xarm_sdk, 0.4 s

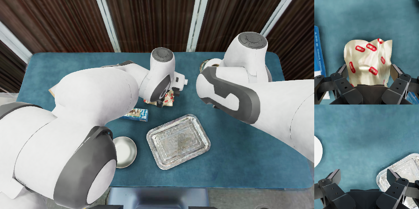R 522 -250 142, 0 0 -100, -99 14 0, 85. L 572 -30 20, 0 0 -100, -98 18 0, 80. Camera 195 -28 834, 38 2 -92, 2 -100 -2
right.set_servo_cartesian([521.7, -249.7, 141.9, 179.8, 0.1, -98.1])
right.set_gripper_position(849)
left.set_servo_cartesian([572.1, -30.4, 19.7, 180.0, -0.1, -100.6])
left.set_gripper_position(797)

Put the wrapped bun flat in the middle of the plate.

right.set_servo_cartesian([521.7, -249.6, 141.9, 179.8, 0.1, -98.1])
right.set_gripper_position(850)
left.set_servo_cartesian([569.6, -28.6, 44.7, 179.8, 0.0, -100.7])
